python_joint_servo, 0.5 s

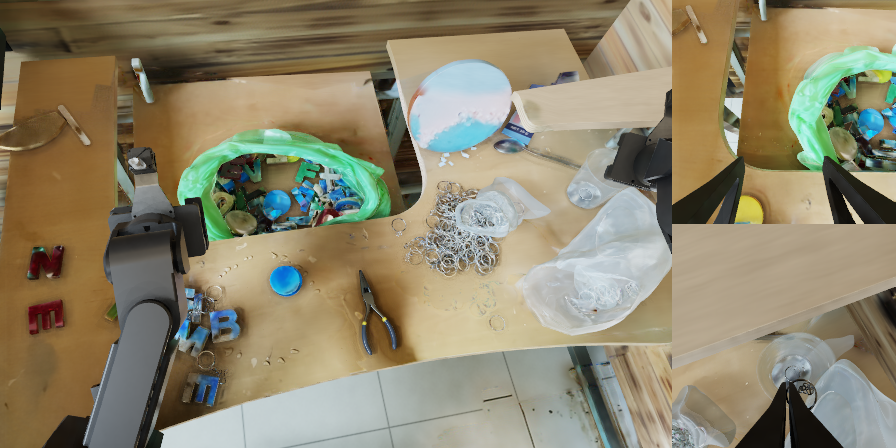R joints -57 46 48 -55 -61 -22 55, 619 -514 181, 55 -22 -81, -35 -94 1, 2. L joints 32 -5 -19 86 3 24 -74, 579 162 151, 68 7 -73, 10 -99 0, 60. Camera 272 20 750, 42 -13 -90, -10 -99 10
right.servo_j([-0.998, 0.800, 0.836, -0.968, -1.070, -0.376, 0.956])
right.gripper.move(0.002)
left.servo_j([0.558, -0.082, -0.333, 1.495, 0.061, 0.420, -1.289])
left.gripper.move(0.060)

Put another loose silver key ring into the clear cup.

right.servo_j([-0.998, 0.794, 0.829, -0.890, -1.087, -0.336, 0.933])
right.gripper.move(0.000)
